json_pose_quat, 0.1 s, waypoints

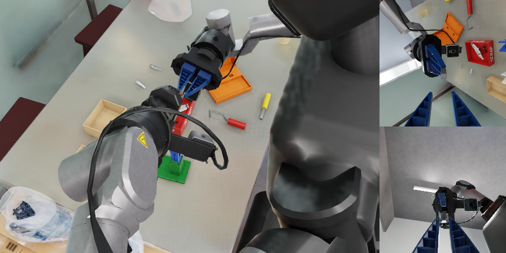R 299 -74 308, 1 98 21, -98 5 -20, 12. L 294 6 358, 5 -83 -55, 19 55 -81, 25. Camera 85 414 937, 22 -53 -82, -92 -38 0
{"right": {"position": [0.299, -0.074, 0.308], "rotation": [0.604, -0.487, 0.399, 0.488], "gripper": 0.012}, "left": {"position": [0.294, 0.006, 0.358], "rotation": [0.069, 0.072, 0.878, -0.468], "gripper": 0.025}}

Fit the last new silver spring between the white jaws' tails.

{"right": {"position": [0.297, -0.067, 0.315], "rotation": [0.614, -0.470, 0.394, 0.497], "gripper": 0.000}, "left": {"position": [0.294, 0.006, 0.357], "rotation": [0.069, 0.075, 0.879, -0.466], "gripper": 0.026}}
